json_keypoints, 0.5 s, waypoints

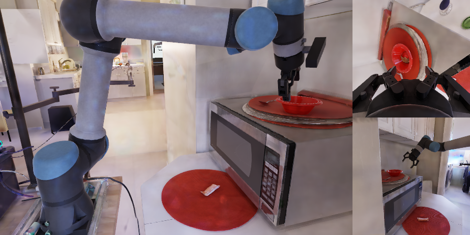R 726 28 424, 46 39 -80, -61 -51 -60, 85. Camera 258 -603 552, 14 94 -30, 99 -15 -2
{"arm": {"points": [671.6, -18.9, 519.9, 758.3, 55.2, 455.7, 694.1, 1.7, 392.6]}}

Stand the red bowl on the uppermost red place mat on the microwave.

{"arm": {"points": [665.8, -22.0, 531.8, 753.0, 52.0, 468.0, 689.0, -1.9, 404.5]}}
